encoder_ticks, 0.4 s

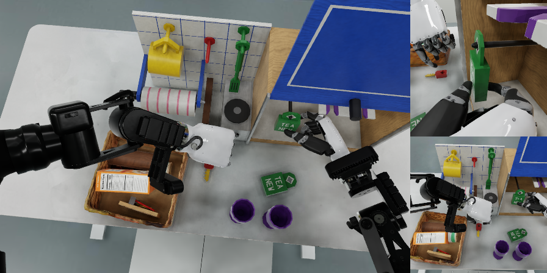R joints 10 -26 64 90 -74 6 -2, 446 -157 108, 22 95 -22, 98 -22 0, 15, tips -3 145 196, -4 165 211, -20 118 166, -41 124 160, -62 131 156. L joints -80 23 3 -81 127 -6 -29, 360 5 53, 2 0 -100, -4 -100 0, 29, tips 13 119 201, 14 168 216, 27 115 170, 49 119 164, 70 124 158. Camera 176 0 757, 32 3 -95, 13 -99 1
2163,1751,2781,3066,1202,2111,2031,15,-3,145,196,-4,165,211,-20,118,166,-41,124,160,-62,131,156,1139,2314,2077,1128,3492,1983,1717,29,13,119,201,14,168,216,27,115,170,49,119,164,70,124,158

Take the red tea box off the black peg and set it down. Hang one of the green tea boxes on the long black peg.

2186,1761,2776,3039,1201,2120,2037,0,-3,145,196,-4,165,211,-19,118,166,-41,124,160,-62,131,156,1139,2314,2077,1128,3492,1983,1717,36,13,120,201,14,168,216,27,115,170,49,119,164,70,124,158
